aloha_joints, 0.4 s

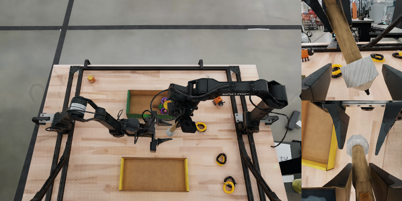R joints -7 96 79 -57 -23 -10, -24 -102 174, -36 31 -88, 93 15 -33, 20. L joints -6 128 50 75 -5 0, -46 -69 119, -3 -100 -3, -100 3 0, 61. Camera -301 6 1047, 41 1 -91, 0 -100 -1
[-0.099, 2.230, 0.881, 1.310, -0.084, -0.005, 0.75, -0.117, 1.672, 1.375, -1.003, -0.403, -0.166, 0.25]

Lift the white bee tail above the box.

[-0.099, 2.230, 0.881, 1.310, -0.084, -0.005, 0.77, -0.022, 1.622, 1.344, -0.958, -0.241, -0.046, 0.00]
